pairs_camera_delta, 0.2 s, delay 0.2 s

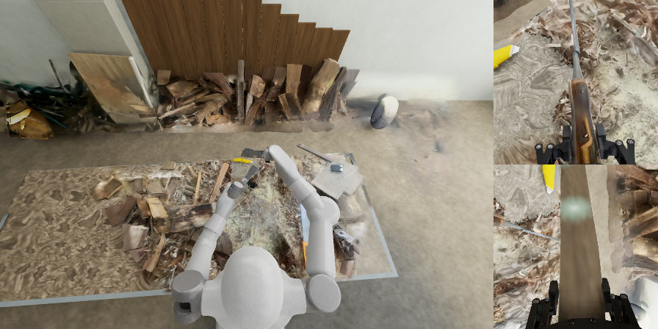R 122 -56 1232, -2 -4 100, 9 -100 -4, 46. L 37 114 1370, 39 -13 91, 81 52 -27, 28. Camera 1331, 0 -47 -88

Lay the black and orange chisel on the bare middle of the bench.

R: position x=+0 y=+0 z=+1 rotation rx=+0.1 ry=-0.2 rz=+0.1 grip=-46 | L: position x=+5 y=-1 z=-6 rotation rx=+0.3 ry=+0.7 rz=+0.2 grip=-28
